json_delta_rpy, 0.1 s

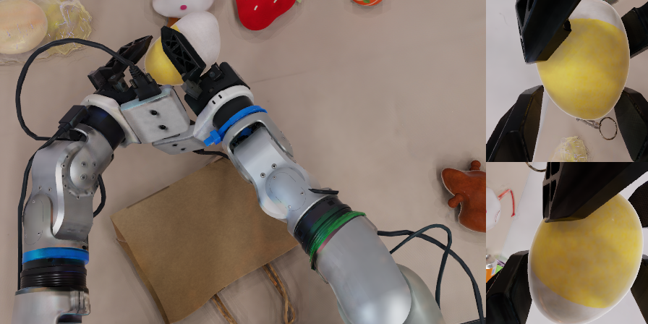R 516 31 193, 90 42 -9, -8 38 92, 64. L 504 61 188, 77 -57 -29, -51 -28 -81, 50. Camera 141 23 817, 34 -6 -94, -17 -99 0

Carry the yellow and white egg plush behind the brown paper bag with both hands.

{"right": {"position": {"x": 0.3, "y": -0.3, "z": 0.5}, "grip": 0.31}, "left": {"position": {"x": -0.1, "y": -0.6, "z": 0.2}, "rotation": {"roll": -0.1, "pitch": -0.1, "yaw": -0.2}, "grip": 0.57}}
